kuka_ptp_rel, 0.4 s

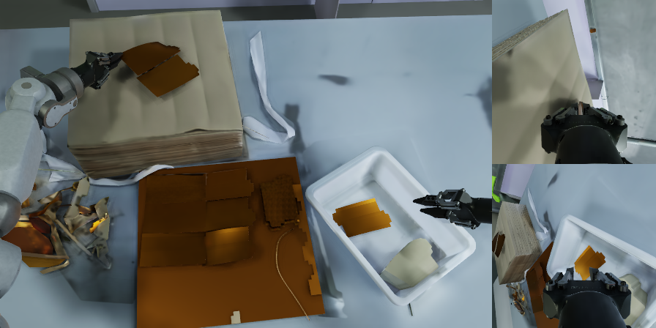R joints 45 32 -130 72 147 -41 -27, 531 -383 149, 36 60 -72, -28 -66 -70, 31. L joints 11 -59 8 -27 -126 31 -8, 866 352 195, 87 -31 -39, 34 -21 92, 9. Camera 97 -35 1027, 50 4 -87, 8 -100 0

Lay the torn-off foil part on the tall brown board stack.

R: GRIP(32.1)
L: PTP_REL {A1 -1.31, A2 -2.42, A3 1.68, A4 6.85, A5 2.22, A6 1.33, A7 5.30}
L: GRIP(16.3)
